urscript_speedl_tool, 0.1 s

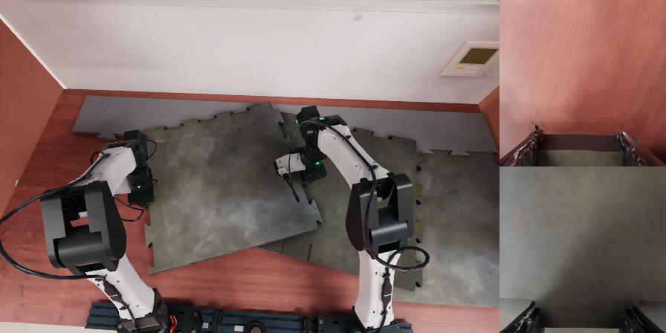R 161 779 361, -4 100 -4, -25 2 97, 44. L -329 796 296, -22 97 -9, -25 3 97, 44. Camera 832, -1 89 45, 100 1 0

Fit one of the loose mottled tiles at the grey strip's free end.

speedl(in_tool([0.002, 0.000, -0.023, -0.09, 0.09, -0.05]), a=5) # right
rq_move(255) # right
speedl(in_tool([0.017, 0.002, -0.056, -0.10, 0.02, -0.03]), a=5) # left
rq_move(255) # left
